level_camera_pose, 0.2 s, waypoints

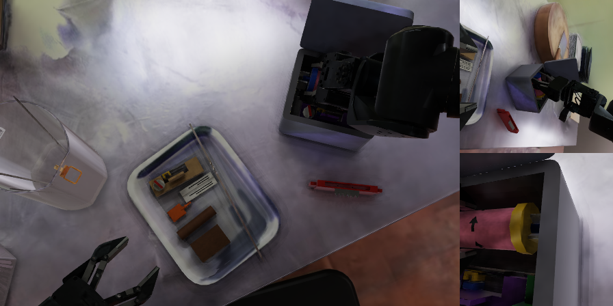R 149 921 308, -23 92 31, -24 25 -94, 43. L -129 795 6, 63 37 68, 74 0 -68, 53. Camera 1006, 0 98 19, 100 0 0
R537730327477592531476525406043 L468699251563537568574500432053

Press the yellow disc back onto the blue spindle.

R537731327478593531476525406056 L468699251563537568573500432054
